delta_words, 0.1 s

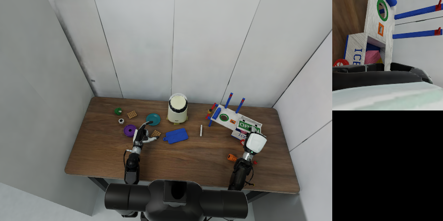R 488 1003 548, 5 49 87, 19 -86 48, 9, tips -41 140 167, -39 173 162, -32 123 99, -54 126 97, -74 129 93. L -71 1032 568, 92 -26 31, -32 0 95, 96, tips 14 94 183, 13 214 172, 16 127 110, 35 129 106, 53 131 102. Camera 1165, 0 82 57, 100 0 0

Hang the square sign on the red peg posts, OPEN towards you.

R left 2 up 2 away 1 ccw 1 close 9 L left 2 down 1 away 1
